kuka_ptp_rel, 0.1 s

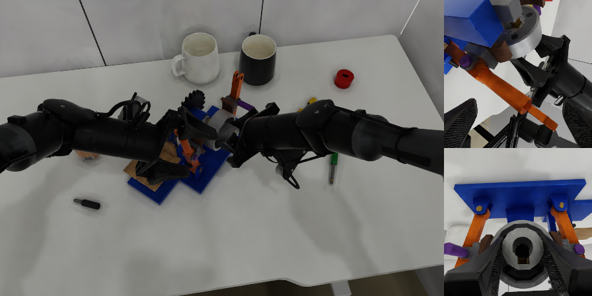R joints 26 108 -62 74 17 89, 389 -33 104, 44 55 -71, -79 62 -1, 42. L joints -16 105 -63 -72 57 19, 324 36 162, 3 -85 -53, 19 -51 84, 98. Camera 24 15 687, 50 -4 -86, -8 -100 0

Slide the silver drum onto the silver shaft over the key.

R: PTP_REL {A1 0.20, A2 0.40, A3 -0.64, A4 -0.78, A5 -0.08, A6 0.98}
R: GRIP(0.0)
L: GRIP(97.8)
